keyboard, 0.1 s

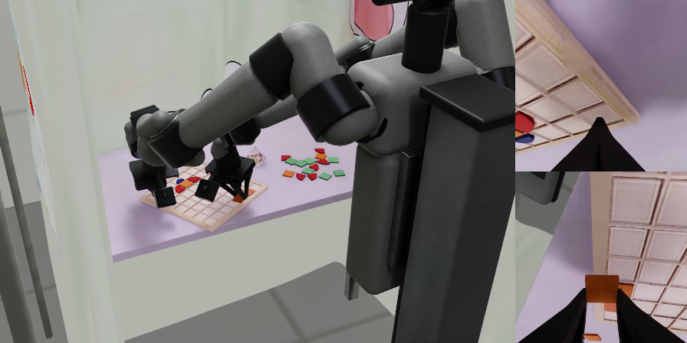R -41 832 1263, 25 96 15, -81 12 57, 24. L -249 849 1296, -14 93 33, -92 0 -39, 0. Camera 867, 0 52 85, 100 0 0

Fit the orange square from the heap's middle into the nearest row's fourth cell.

R> d1 f3 x5 L> w1
